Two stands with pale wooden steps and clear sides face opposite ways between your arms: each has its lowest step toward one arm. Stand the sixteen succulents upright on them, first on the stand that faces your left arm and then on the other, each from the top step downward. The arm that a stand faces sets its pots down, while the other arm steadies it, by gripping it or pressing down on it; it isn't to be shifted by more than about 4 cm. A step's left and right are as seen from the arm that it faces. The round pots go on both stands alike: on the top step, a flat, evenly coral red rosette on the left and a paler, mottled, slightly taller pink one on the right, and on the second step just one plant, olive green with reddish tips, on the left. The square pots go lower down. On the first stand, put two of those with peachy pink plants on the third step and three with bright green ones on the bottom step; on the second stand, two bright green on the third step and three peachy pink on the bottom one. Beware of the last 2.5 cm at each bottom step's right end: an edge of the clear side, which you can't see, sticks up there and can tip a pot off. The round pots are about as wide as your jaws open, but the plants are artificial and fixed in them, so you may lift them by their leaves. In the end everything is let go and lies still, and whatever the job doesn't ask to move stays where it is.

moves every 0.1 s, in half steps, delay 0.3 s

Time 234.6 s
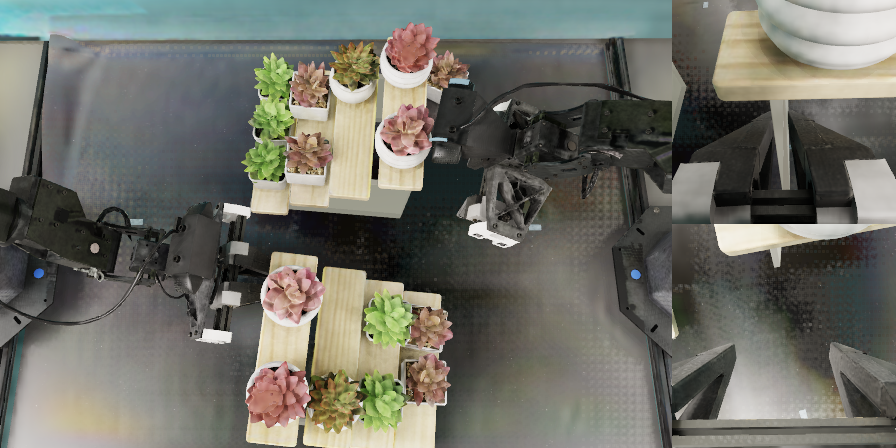C572 R546666315468594510526499596060 L496671282592538492491501400007

R514512577499516501500
R508510555500514500500
R502506555499512501500
R499502564500512503500
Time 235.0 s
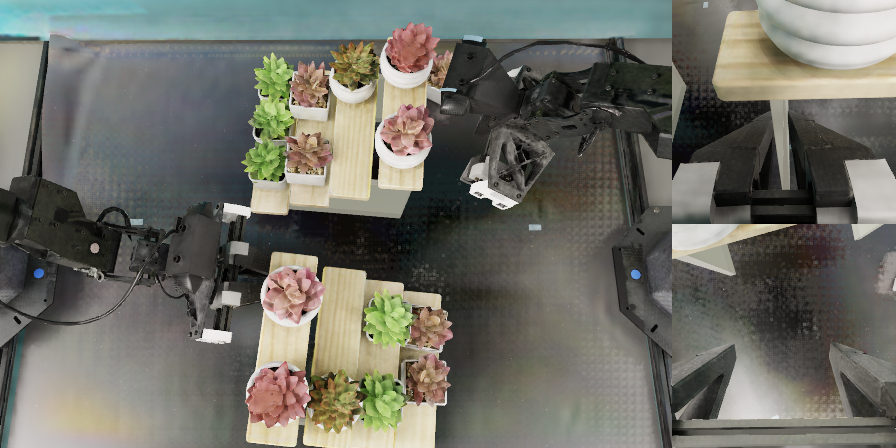C572 R549667326468594512534499594060 L496671282592538492491501400007

R503502582501516504500
R501498559501512504500
R498500557501510504500
R497502564501510504500
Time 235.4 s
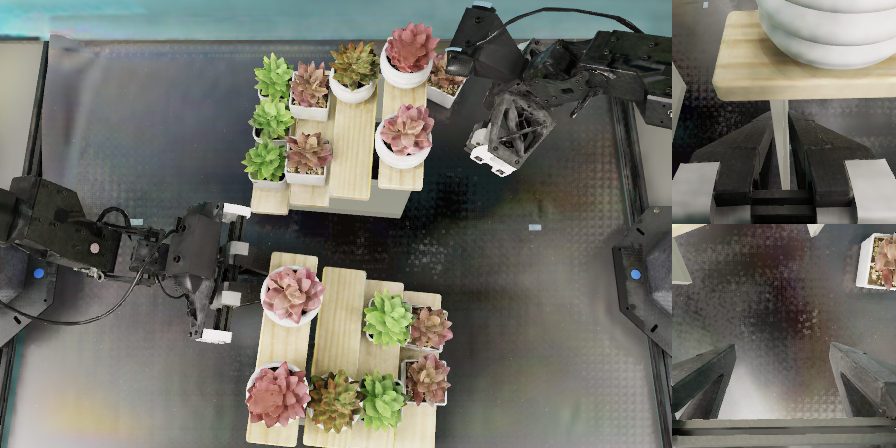C572 R551669337469594515542499591060 L496671282592538492491501400007

R500504576501512504500
R499500564500510503500
R496502551500506503500
R493504542
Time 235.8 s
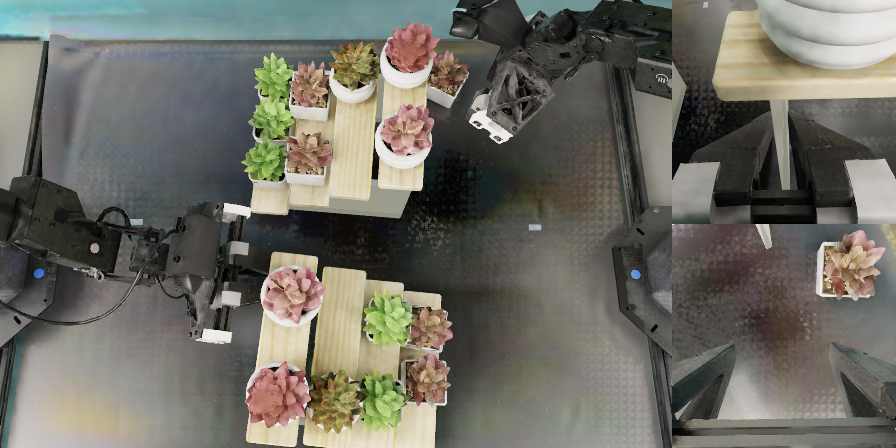C572 R553670348469594517547499588060 L496671282592538492491501400007

R492504538
R493500537
R493498531
R494500525
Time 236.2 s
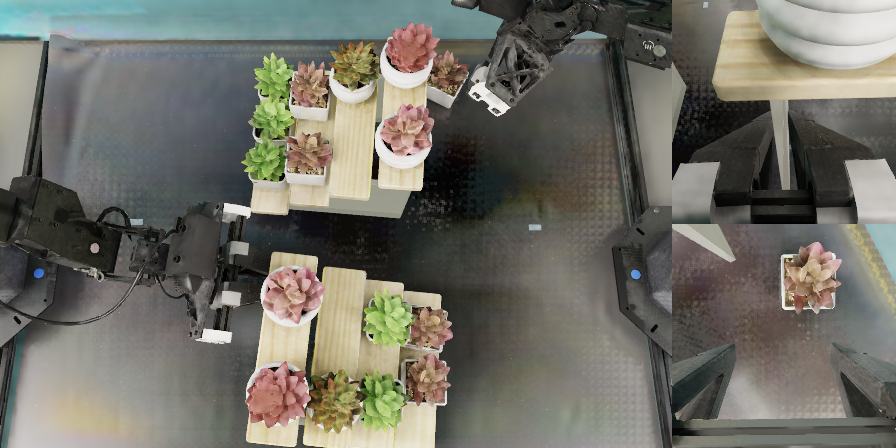C572 R554671355470594518549499587060 L496671282592538492491501400007

R491496517
R488500511
R486504508
R484508509
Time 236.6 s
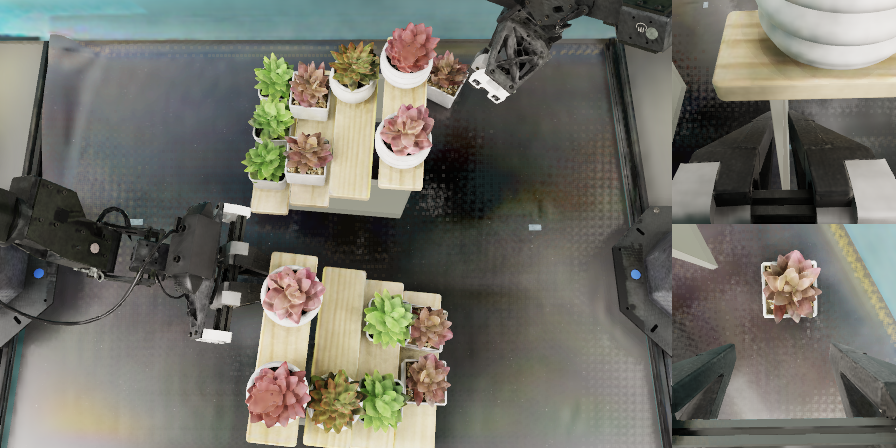C572 R554672359470594518550500587060 L496671282592538492491501400007

R486508508
R487502507
R489496505
R489494505
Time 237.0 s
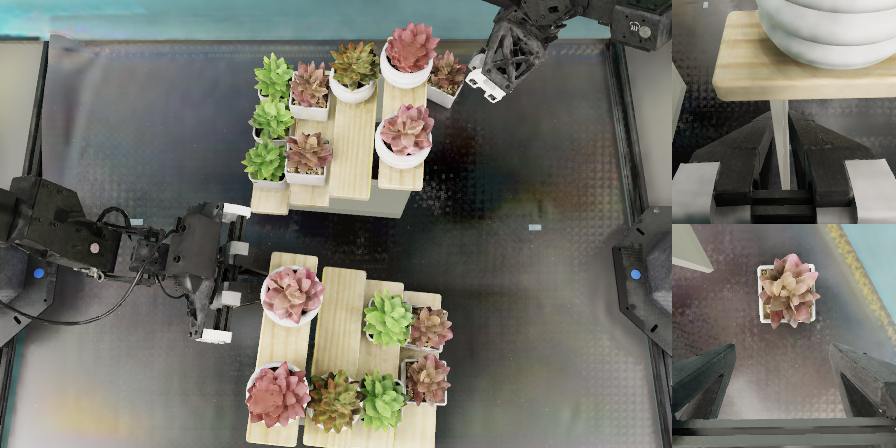C572 R553674360470594518550500587060 L496671282592538492491501400007

R490494504
R489494502
R490494504
R491496503
R494498500
hold
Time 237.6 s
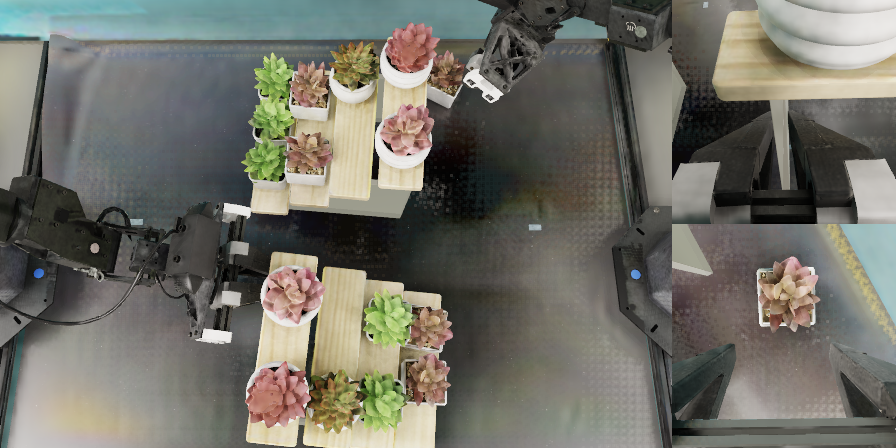C572 R553674360469593518550500587060 L496671282592538492491501400007

R497498500
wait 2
R487526509504500507500
R475552520507500513500
R480560519507502513500
R488560511501504507500
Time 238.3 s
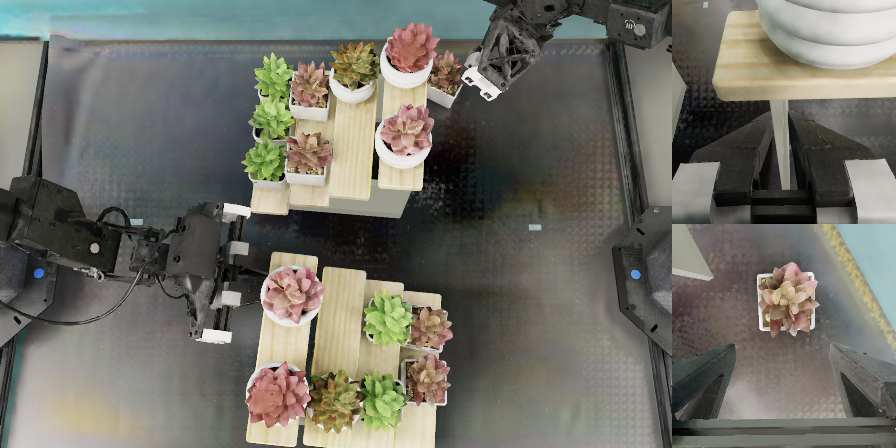C572 R551675361467592519549500587060 L496671282592538492491501400007

R491554508
R498546504
R500532503
R501518501500500500460
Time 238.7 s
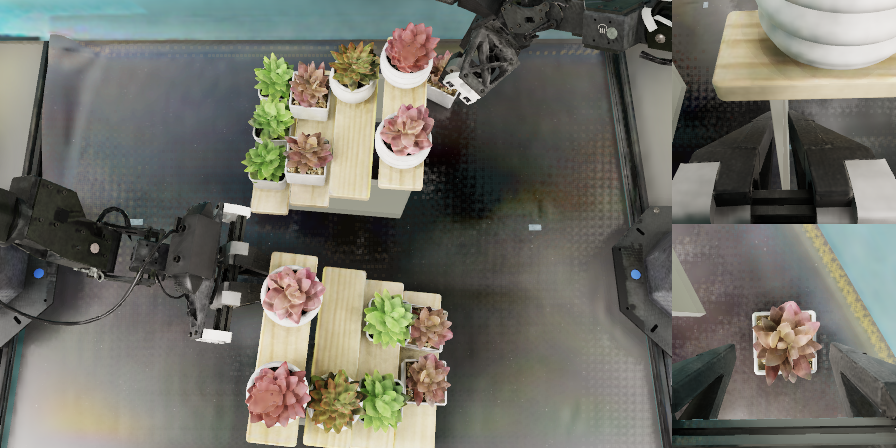C572 R546684365461589522549500587060 L496671282592538492491501400007

R503510500500500500460
R504504499500502500460
R506504497499502499460
R507504496499502499460
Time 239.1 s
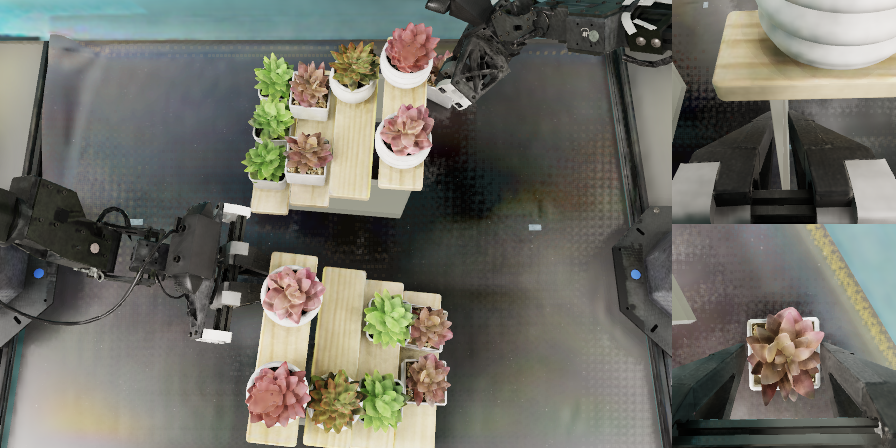C572 R545687366461589522549500587042 L496671282592538492491501400007

R506502497499500499460
R506490497
R506476497
R503438497
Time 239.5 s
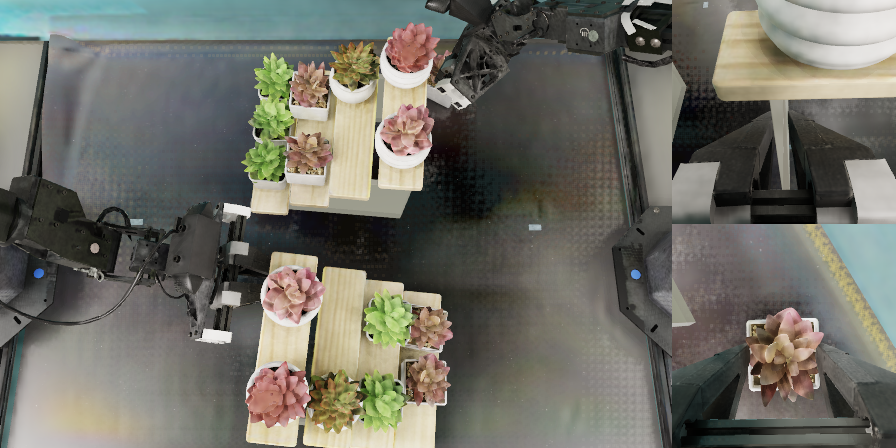C572 R545687366461589522550500587042 L496671282592538492491501400007

R500402503
R494414508504502504490
R494448508504500504490
R494474505
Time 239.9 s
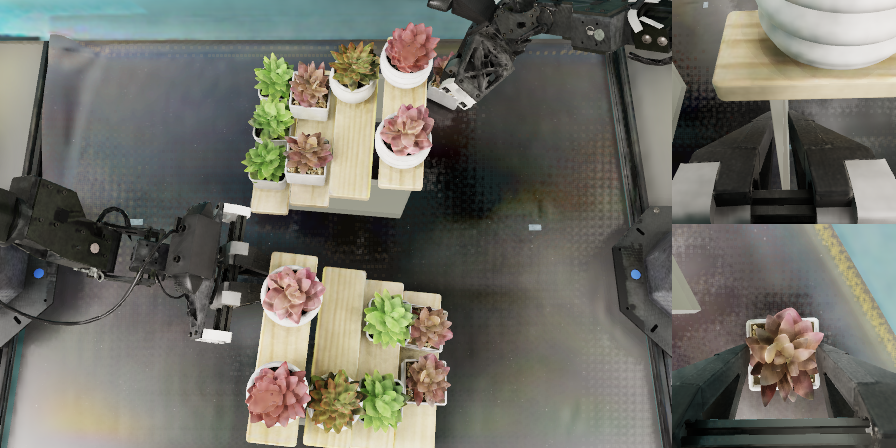C572 R547681364463591520549501587041 L496671282592538492491501400007

R497478508504502504490
R496482507
R496480507504500504490
R497484506
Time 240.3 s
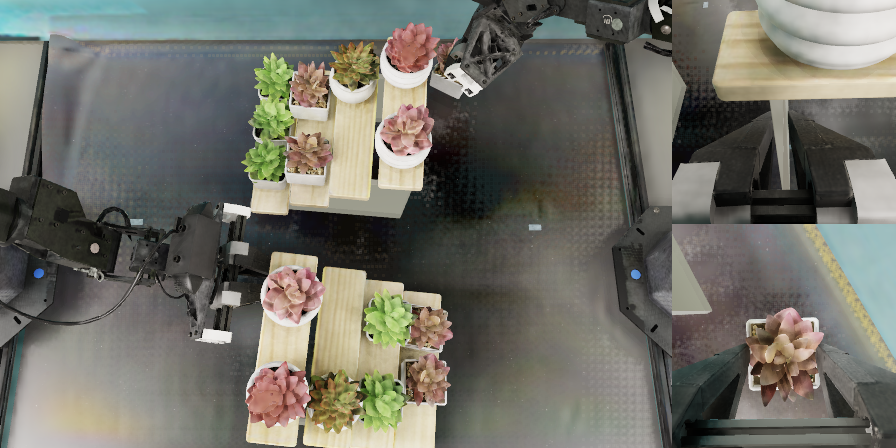C572 R547677364463591520549501587041 L496671282592538492491501400007

R497490506
R500496503
hold
hold
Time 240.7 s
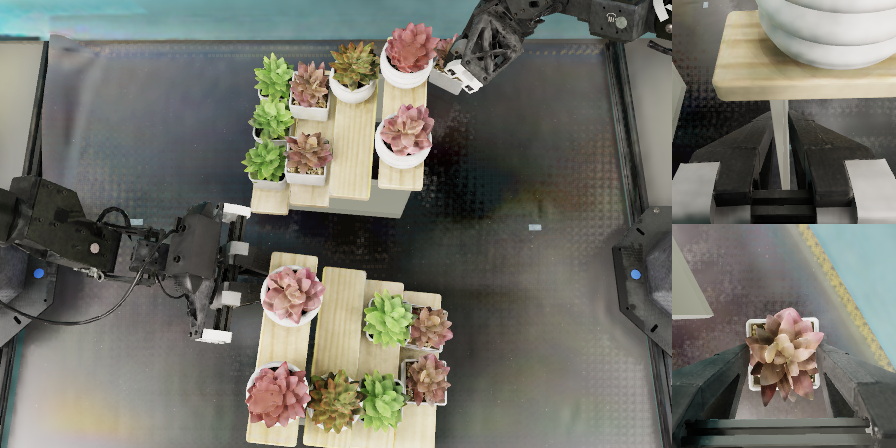C572 R546675365461590521550501587041 L496671282592538492491501400007

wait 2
R518494478
R538488456500498500490
R544494448
R543502438497494497490
R542502425497492497490
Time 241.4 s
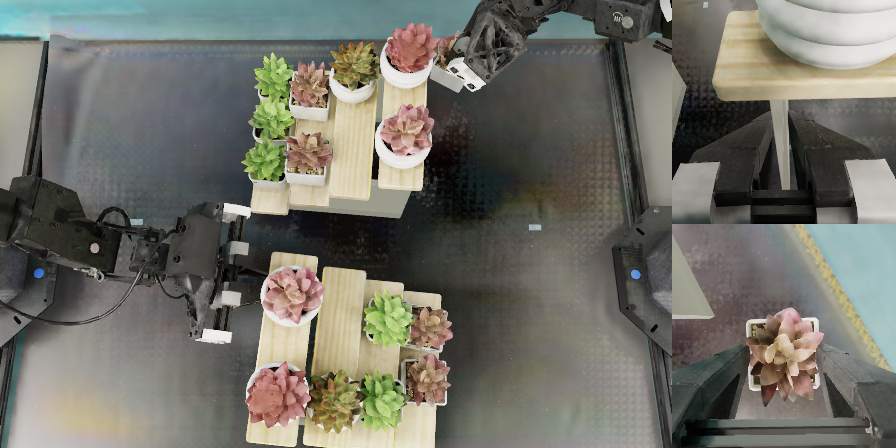C572 R548672363460589523549500587041 L496671282592538492491501400007

R541502415497492497490
R526506437496494496490
R523510434496494496490
R528510425495494494490
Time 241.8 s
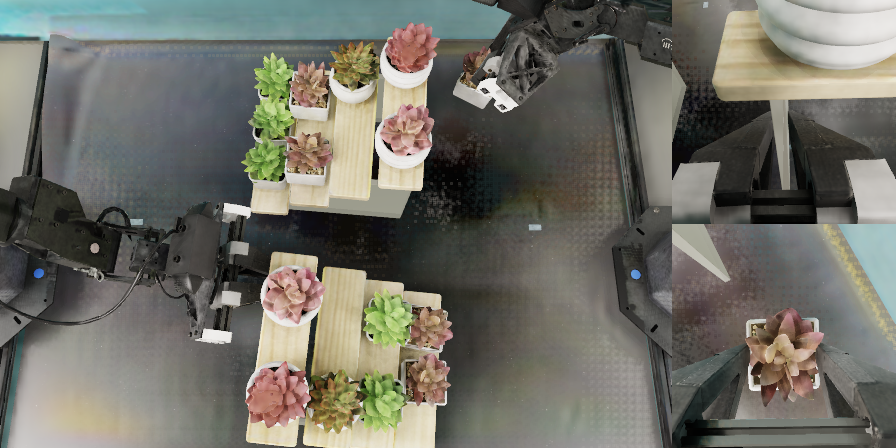C572 R555669353459588523547499588041 L496671282592538492491501400007

R530506409495492494490
R522510433495494494490
R522510433496494496490
R522512424495494494490
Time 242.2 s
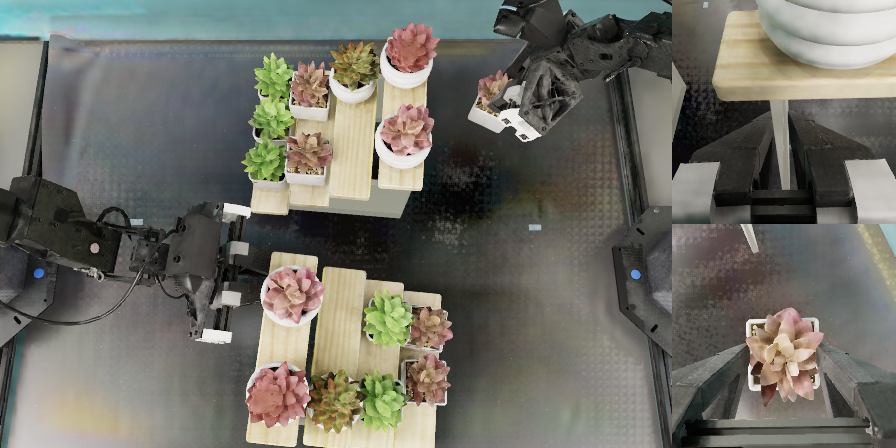C572 R559667342458588521544499590041 L496671282592538492491501400007

R523510410496490493490
R521510406496490493490
R520510407496490493490
R519510409496490493490
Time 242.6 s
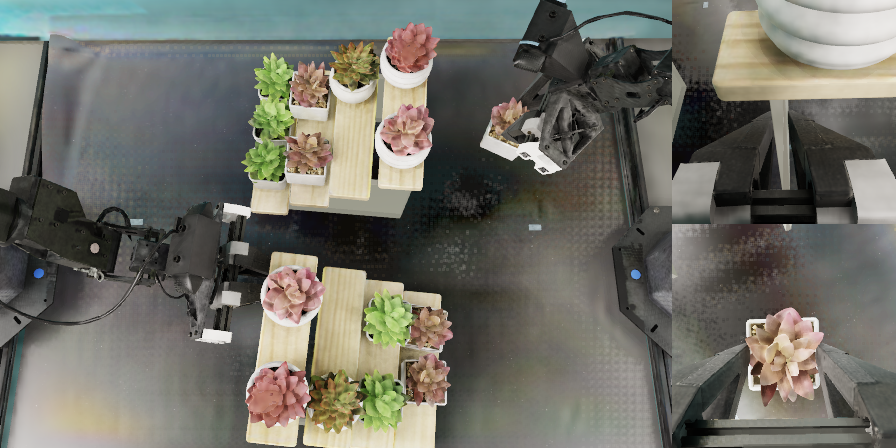C572 R561665331457588520542500591041 L496671282592538492491501400007

R516516438497492491490
R513518438499492490490
R515516431499494490490
R513514411499488490490
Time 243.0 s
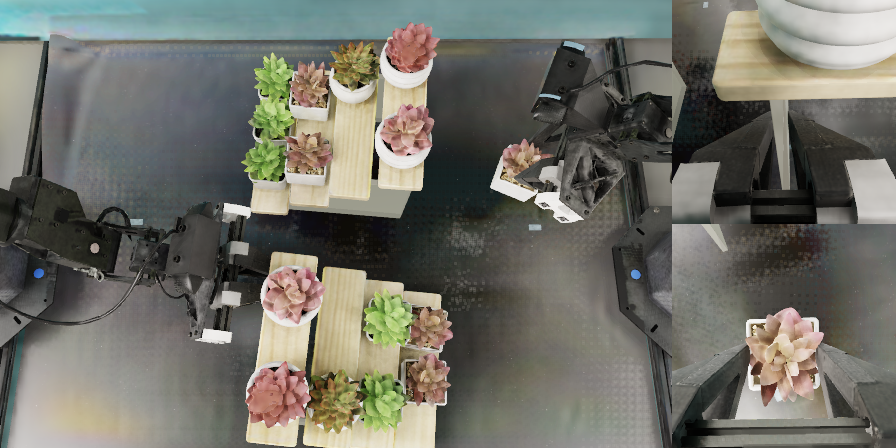C572 R562662317455587517537500593041 L496671282592538492491501400007

R512516440499488490490
R510516444500490489490
R508516438502494490490
R504512417500490492490
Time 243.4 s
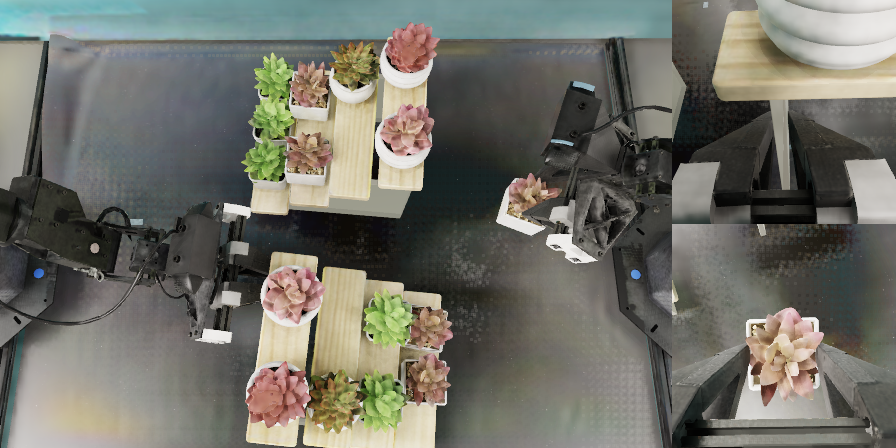C572 R563661305454588515532501595041 L496671282592538492491501400007

R502512441503490492490
R499510446504492493490
R492506439504494493490
R490506422504488493490
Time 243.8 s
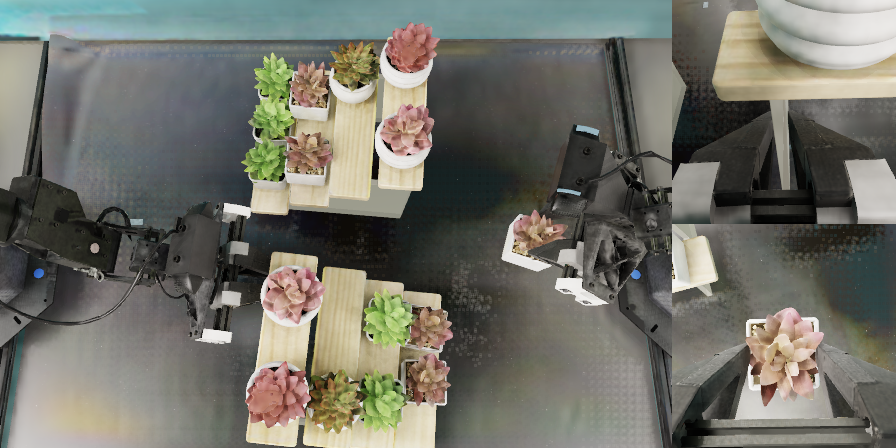C572 R564661293455588512530502596041 L496671282592538492491501400007

R486504417504488493490
R484506419506490495490
R481506419506490495490
R477506420507490496490
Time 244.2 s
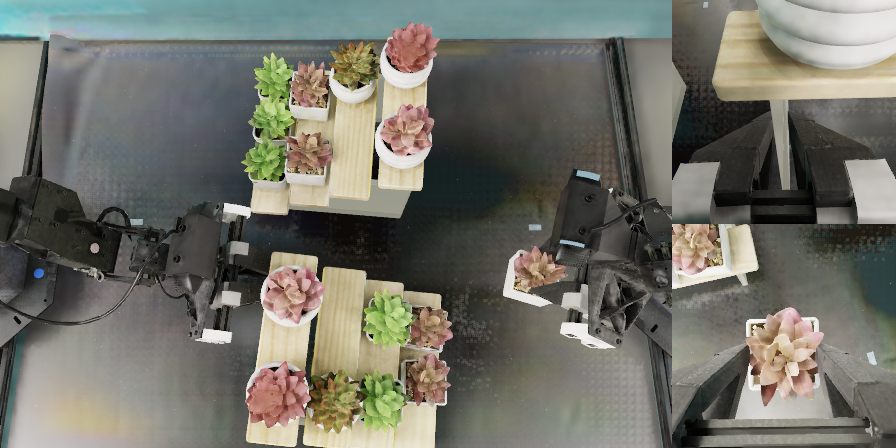C572 R562659282455589510527502596041 L496671282592538492491501400007

R473510421507490496490
R471510423506490497490
R481512447506494497490
R476514448506494497490
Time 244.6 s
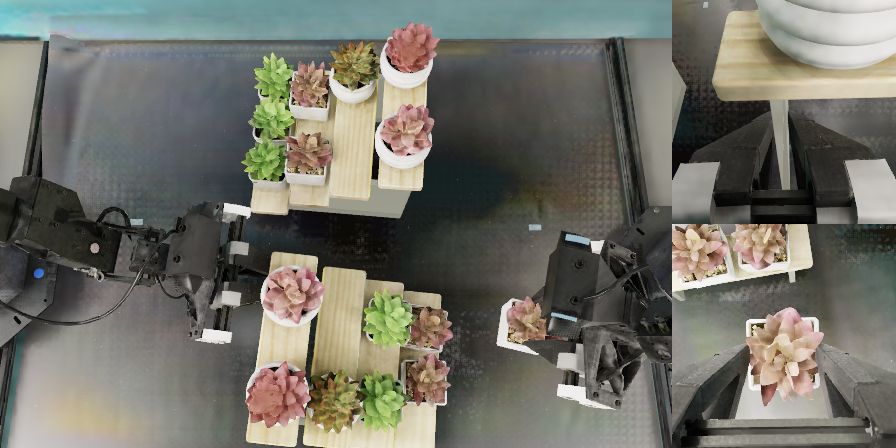C572 R558658268455589509522502598041 L496671282592538492491501400007

R467516441506494497490
R461520429506492497490
R473516451506494497490
R469522455506494497490
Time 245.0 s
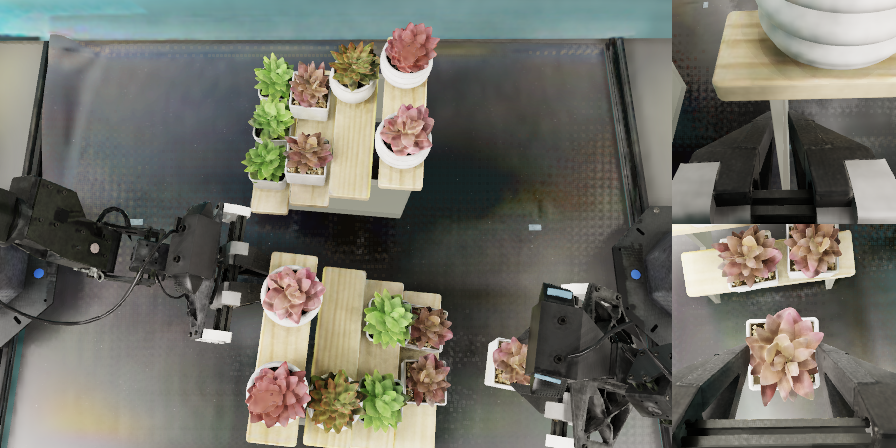C572 R554658259455589508519502598041 L496671282592538492491501400007

R456526450506494497490
R448530442504494499490
R444538449504494499490
R443544460504494499490
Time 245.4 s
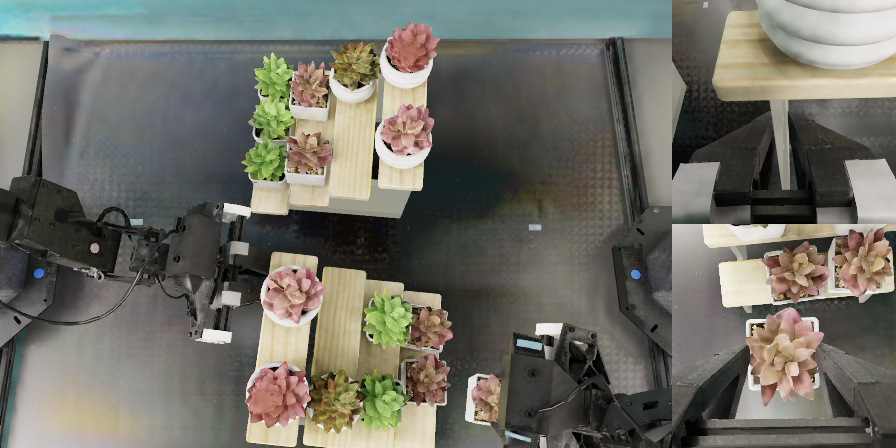C572 R547660248455589506516501599041 L496671282592538492491501400007

R450544470504494499490
R462536486506496497490
R470534498
R479536504
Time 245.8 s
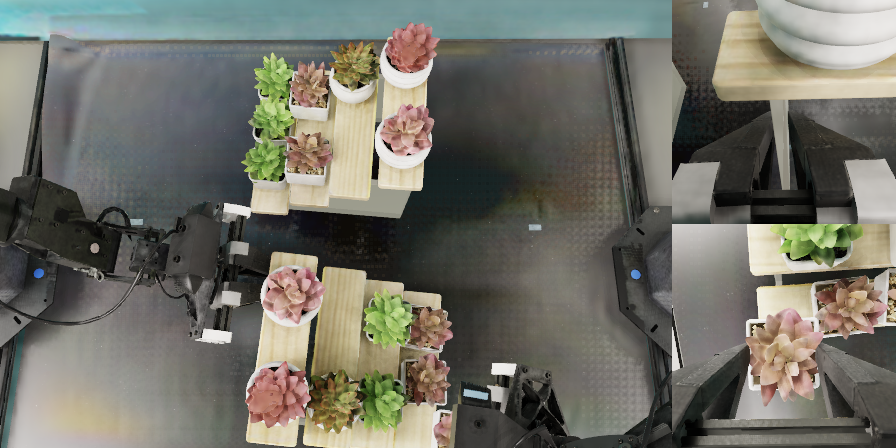C572 R537665240455589504513501599041 L496671282592538492491501400007

R481534506
R486532505
R487528504
R489526505
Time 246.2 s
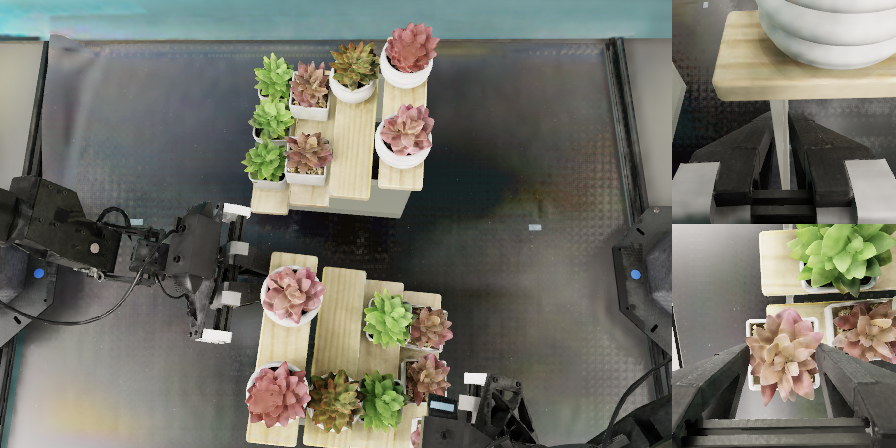C572 R533669239455589505512501599041 L496671282592538492491501400007

R491528508
R493528510
R495528510
R500524508
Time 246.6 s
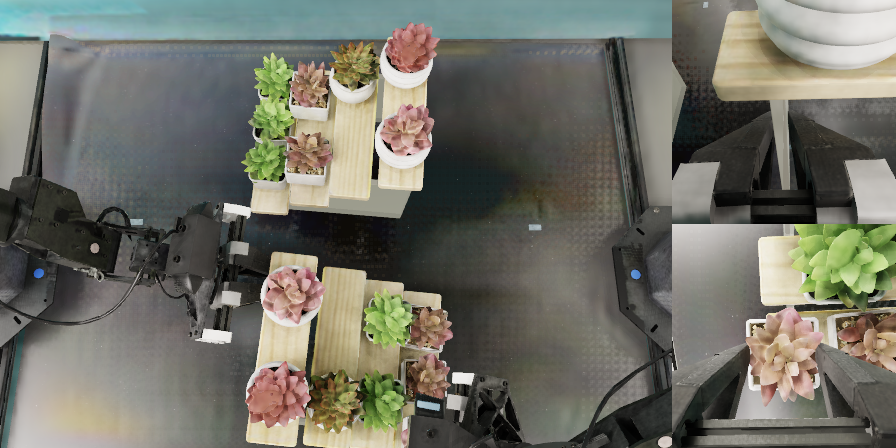C572 R531672239455589504512501599041 L496671282592538492491501400007

R503522509
R504520510
R505520509506500497490
R505518509
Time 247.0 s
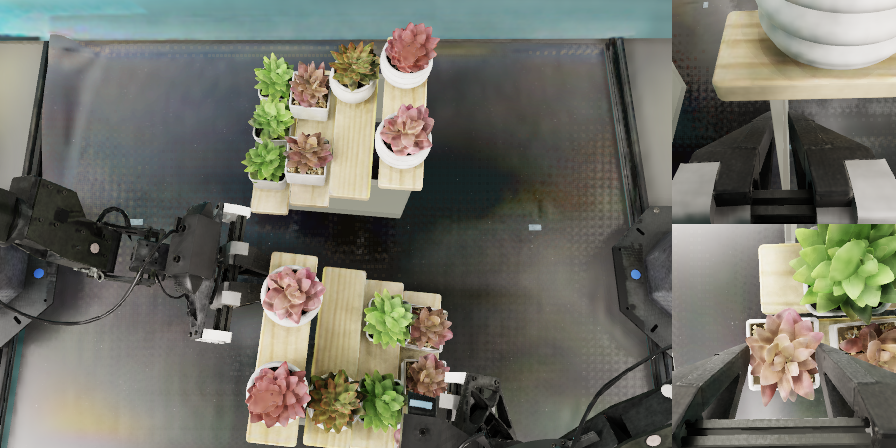C572 R530673239454589504511501599041 L496671282592538492491501400007

R505518509
R507518507
R505512506
R504506502
R503504500
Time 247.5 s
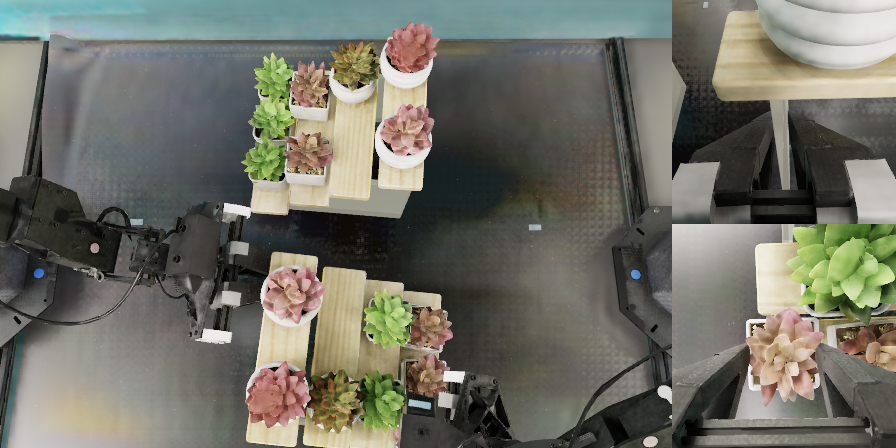C572 R530674240455589505511500599041 L496671282592538492491501400007

hold
hold
hold
hold
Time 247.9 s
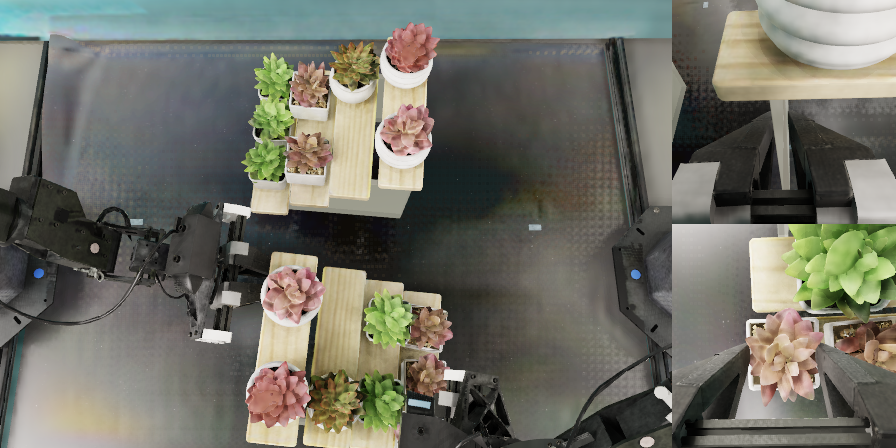C572 R531675241455589506512499599041 L496671282592538492491501400007

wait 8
R499504501
R496508498
R497510500500500500514
R499506501500500500510
R499502501500500500508
hold
hold
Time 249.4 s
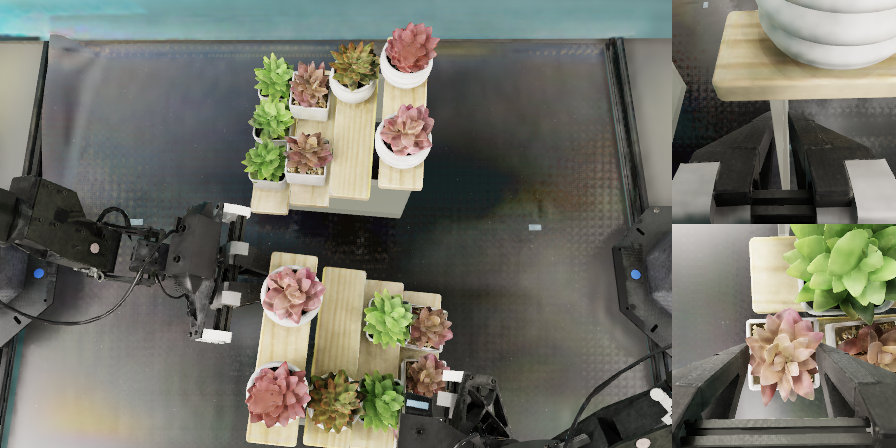C572 R530676240455589506512499599046 L496671282592538492491501400007

R501504501
R508474500
R513444499
R510440496
R514426492496498504511 L500500500500500500530
R520416495496498504511 L499502499500500500530
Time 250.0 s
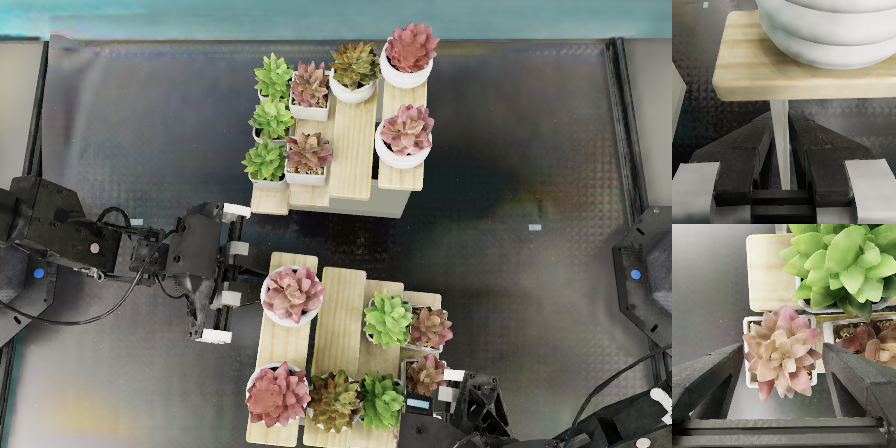C572 R531675241456590507512498599050 L496671282592538492491501400007

R516422496496498504506 L499502499500500500521
R525430506496498504500 L499504499
R538434520 L497506500
R538444520
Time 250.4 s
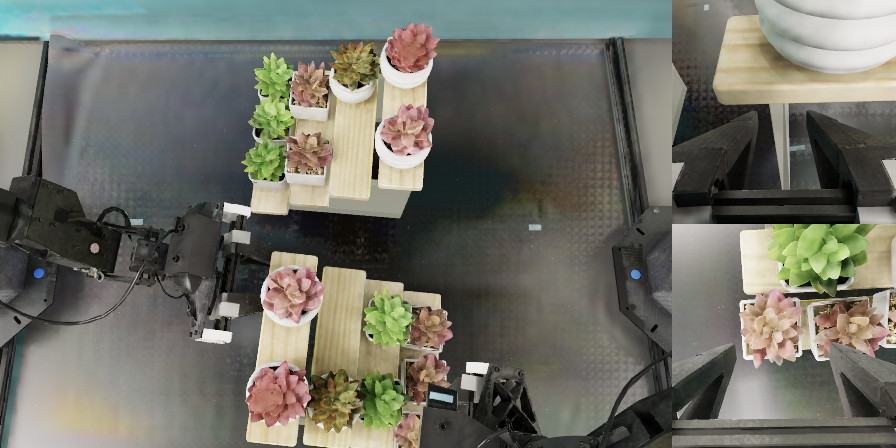C572 R536664243457590508513497599060 L496670282592537492491501400035

R542450521 L472490499501500501526
R543452523 L449480501500500503526
R542454521 L439478499500500503514
R531468515 L453490500
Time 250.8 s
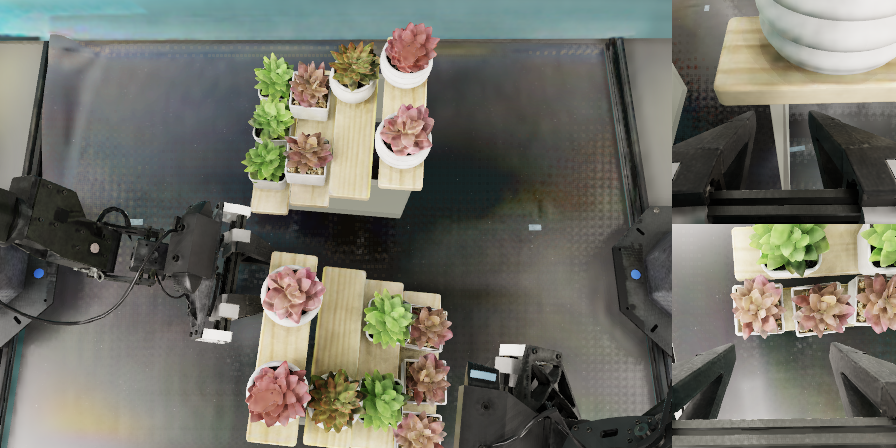C572 R541655247456589507514499599060 L495669282592537492491501400046

R517484506 L461494496
R507494499 L463496496
R503498497 L466496496
R503498497 L470498498
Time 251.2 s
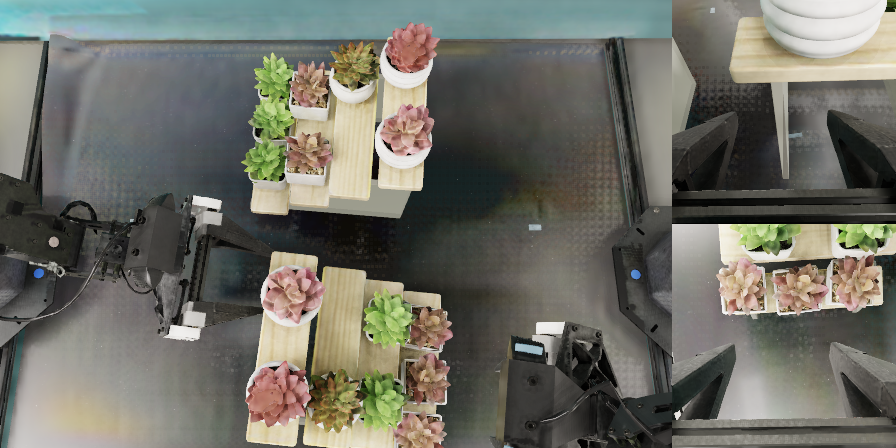C572 R547649250455589507514499599060 L487665282593537492491501400060

R504498496 L476500498
R503496497 L477502499
R503498497 L479504498
L479506498
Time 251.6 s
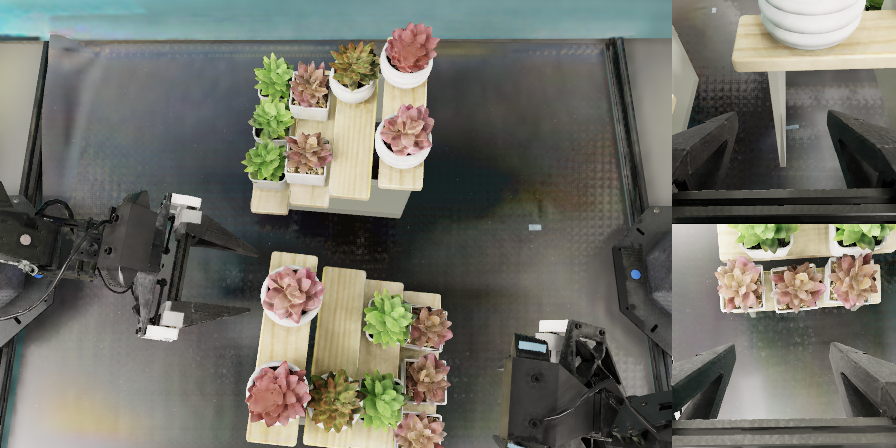C572 R547649250455589507513499599060 L483662282593536492491501400060

L479506498
L483508497
L490510498
L494514500
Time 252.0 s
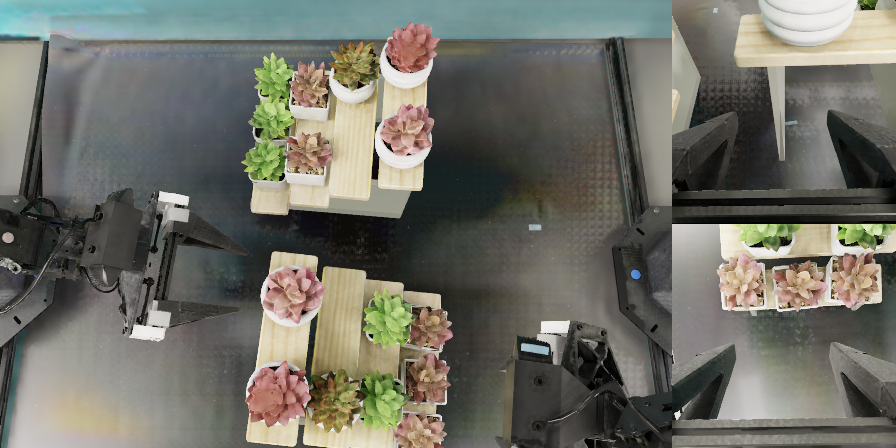C572 R547649250455589506512499599060 L480660282593536492491501400060

L496514498
L496514498
L496512498
L496512498
L497508500
L500506500
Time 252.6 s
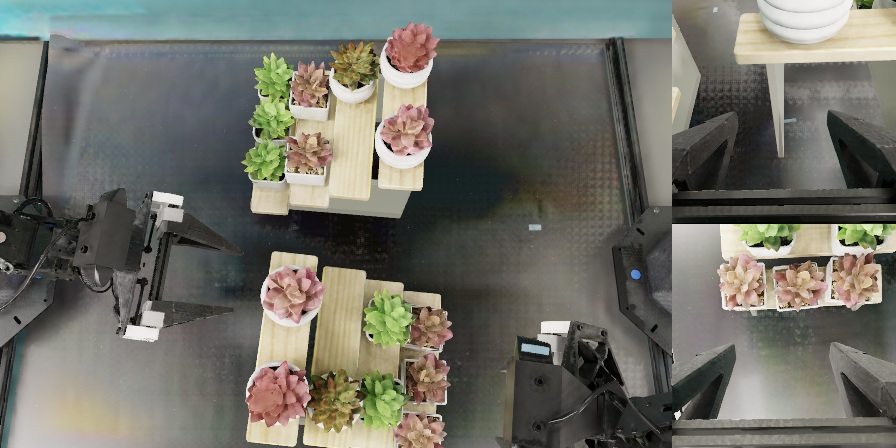C572 R547649250455589506512499599060 L479660281593537492491501400060

L499504499
hold
hold
hold
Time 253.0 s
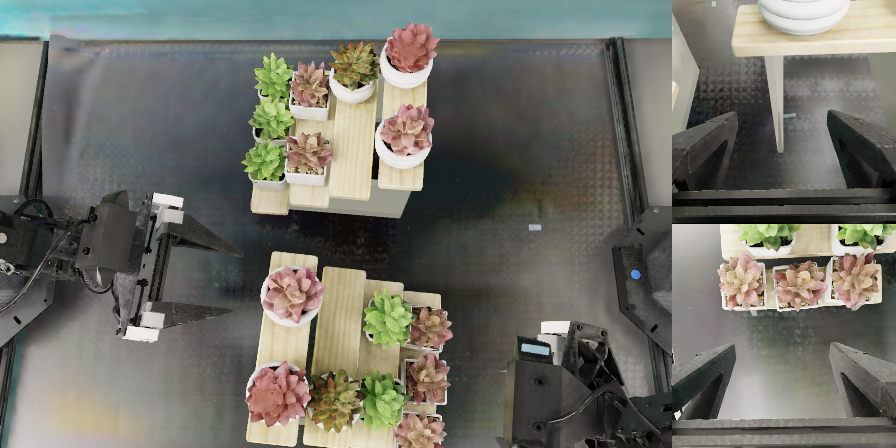C572 R547649250455589506512499599060 L479661281592538492491501400060

hold
hold
hold
hold
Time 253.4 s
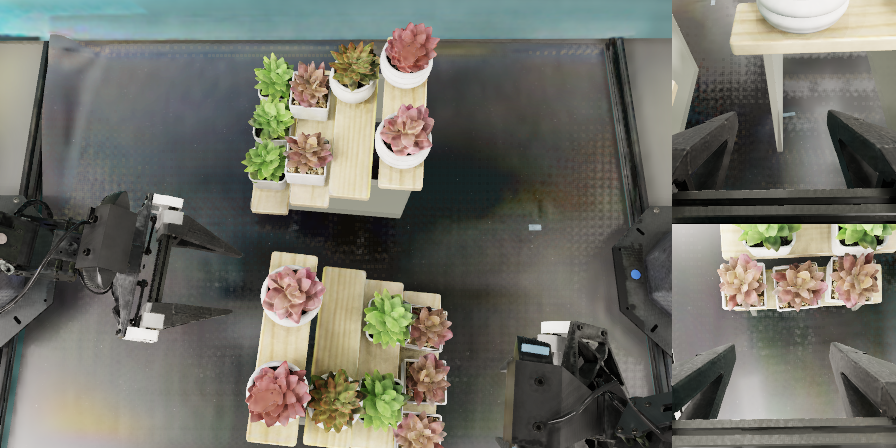C572 R547649250455589506512499599060 L479662281592538492491501400060

hold
hold
hold
hold
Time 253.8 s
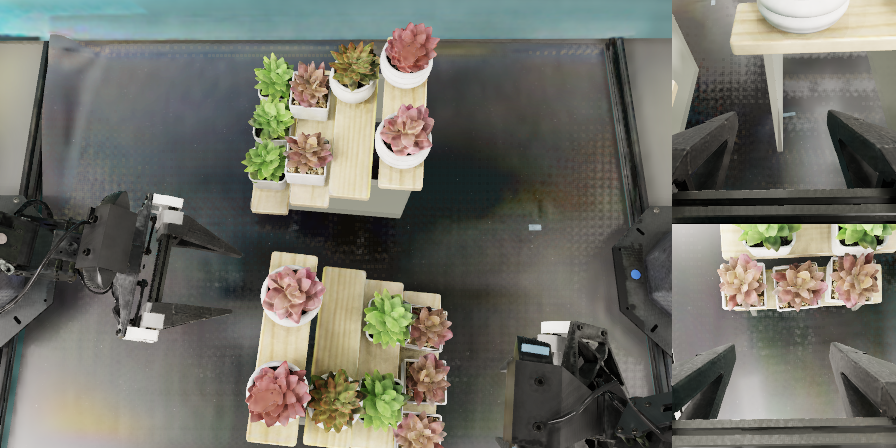C572 R547649250455589506512499599060 L479662281592538492491501400060

hold
hold
hold
